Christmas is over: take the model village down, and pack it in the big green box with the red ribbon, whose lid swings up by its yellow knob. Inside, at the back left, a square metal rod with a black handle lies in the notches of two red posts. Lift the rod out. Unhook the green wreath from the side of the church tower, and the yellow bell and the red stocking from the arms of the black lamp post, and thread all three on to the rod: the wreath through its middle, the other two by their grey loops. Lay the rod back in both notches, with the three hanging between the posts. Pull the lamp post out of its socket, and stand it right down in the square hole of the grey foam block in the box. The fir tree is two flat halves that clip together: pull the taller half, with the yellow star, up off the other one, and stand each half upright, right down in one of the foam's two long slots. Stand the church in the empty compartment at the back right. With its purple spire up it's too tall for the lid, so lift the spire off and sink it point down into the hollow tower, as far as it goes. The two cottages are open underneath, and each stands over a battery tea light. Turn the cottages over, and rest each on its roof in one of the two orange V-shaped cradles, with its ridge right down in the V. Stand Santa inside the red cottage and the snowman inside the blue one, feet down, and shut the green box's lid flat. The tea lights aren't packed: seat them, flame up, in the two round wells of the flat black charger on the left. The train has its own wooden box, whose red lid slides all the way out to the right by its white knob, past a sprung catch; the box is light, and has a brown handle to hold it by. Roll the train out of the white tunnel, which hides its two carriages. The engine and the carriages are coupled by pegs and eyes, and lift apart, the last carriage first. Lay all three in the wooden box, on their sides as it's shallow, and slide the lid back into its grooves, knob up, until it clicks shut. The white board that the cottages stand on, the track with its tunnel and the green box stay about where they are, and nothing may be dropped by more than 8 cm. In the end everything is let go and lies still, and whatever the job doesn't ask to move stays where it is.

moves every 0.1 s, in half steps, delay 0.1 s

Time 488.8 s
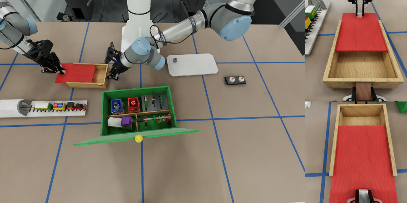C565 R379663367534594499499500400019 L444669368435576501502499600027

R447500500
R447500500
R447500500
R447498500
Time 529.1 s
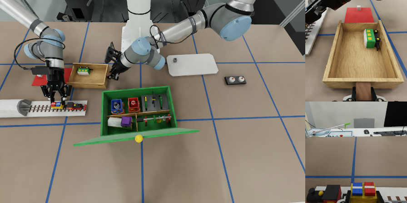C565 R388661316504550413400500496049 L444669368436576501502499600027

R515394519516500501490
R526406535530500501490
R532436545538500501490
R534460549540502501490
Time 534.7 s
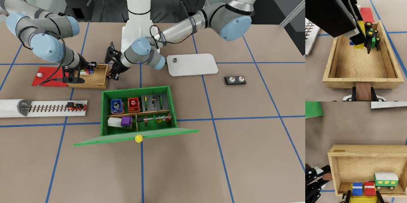C565 R423652367500589545400500500048 L444669368436576501502499600027

R507502507506500501490
R507502507506500501490
R508502510506500499490
R508502510506500499490
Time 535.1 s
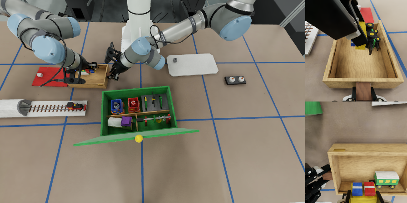C565 R423652367500588547400500501048 L444669368436576501502499600027

R508502510506500499490
R508502510506500499490
R507500507
R505500507
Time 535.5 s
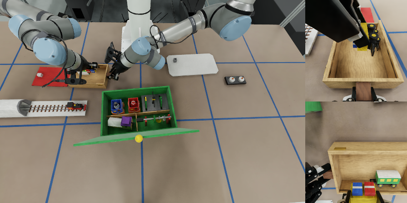C565 R424652368501587549400500501048 L444669368436576501502499600027

R505500505
R504500503
R504500503
hold
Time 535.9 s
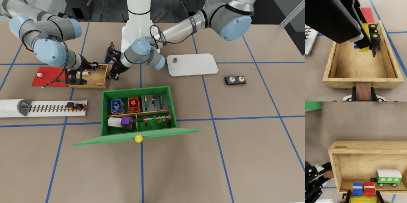C565 R424652368501587550400500501048 L444669368436576501502499600027

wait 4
R500512500
R500524500
R500534502
R498540502
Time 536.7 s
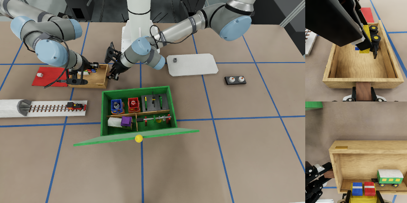C565 R425654369501587550400501501048 L444669368436576501502499600027

R498534502
R498534502
R498534502
R498532500
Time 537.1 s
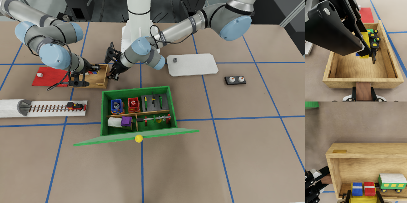C565 R425658369501587550400500501048 L444669368436576501502499600027

R498532500
R498530500
R498528500
R498524500
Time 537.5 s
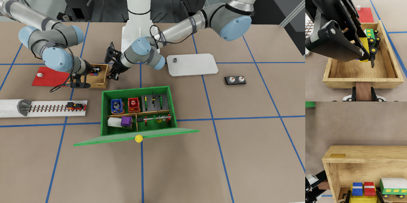C565 R425661369501587550400500501048 L444669368436576501502499600027

R498522500
R498520500
R498520500
R498518500
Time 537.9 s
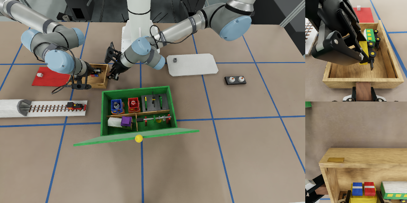C565 R425664369501587550400500501048 L444669368436576501502499600027

R498516500
R498514500
R498512500
R498512500
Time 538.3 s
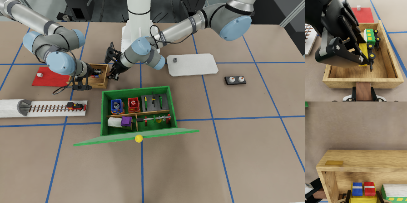C565 R424666369501587550400500501048 L444669368436576501502499600027

R498512500
R498510500
R498510500
R498510500
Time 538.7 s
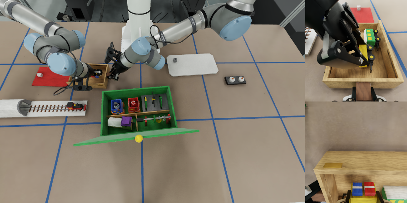C565 R424667369501587550400500501048 L444669368436576501502499600027

R498510500
R498510500
R498510500
R498510500
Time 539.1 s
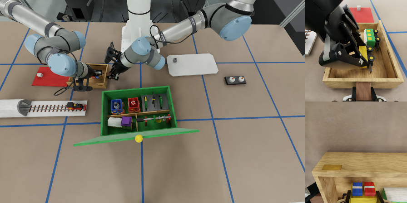C565 R424668369501587550400500501048 L444669368436576501502499600027

R500508500
R500508500
R500506500
hold
